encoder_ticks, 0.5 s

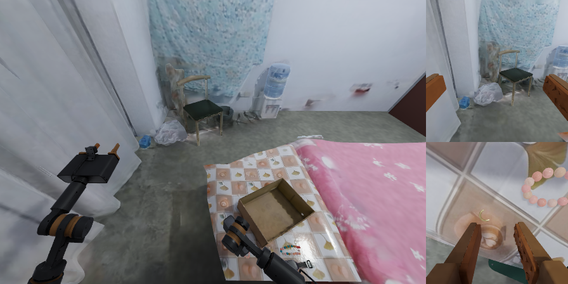R joints 130 -110 42 64 -1 -90 -72, 399 -104 50, 2 -1 -100, -83 -55 -1, 24. L joints -100 -93 107 -132 30 31 -19, 630 420 462, 100 -1 1, -1 -100 0, 72. Base. Camera 228 -1 875, 72 0 -69, 0 -100 0
3529,794,2525,2780,2034,1022,1225,24,912,989,3261,548,2390,2402,1827,72,0,0,2048

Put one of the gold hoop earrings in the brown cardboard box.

3560,763,2536,2679,2048,1070,1260,24,912,989,3261,548,2390,2402,1827,72,0,0,2048
